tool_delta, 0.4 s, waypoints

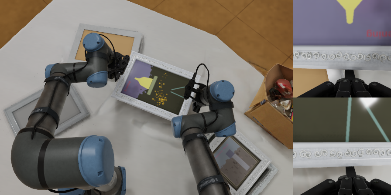R 228 1023 322, -11 98 19, 37 -14 92, 1. L -133 1026 472, 21 98 5, -38 13 -92, 1. Camera 1148, 0 95 31, 100 0 0

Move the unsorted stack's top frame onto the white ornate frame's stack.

R479487494500501502499 L528506505500501503499
